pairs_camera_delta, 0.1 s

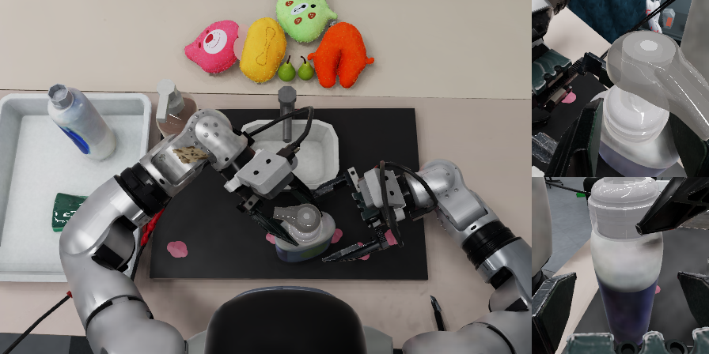R 71 71 782, -90 41 13, -34 -87 35, 76. L 48 61 737, 72 68 12, -65 72 -24, 42. Camera 849, -4 -33 -94

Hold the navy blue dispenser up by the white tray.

R: position x=-16 y=+2 z=-2 rotation rx=+1.5 ry=-0.3 rz=+0.0 grip=+1 | L: position x=-1 y=-1 z=+2 rotation rx=-0.1 ry=-1.4 rz=-0.8 grip=-16
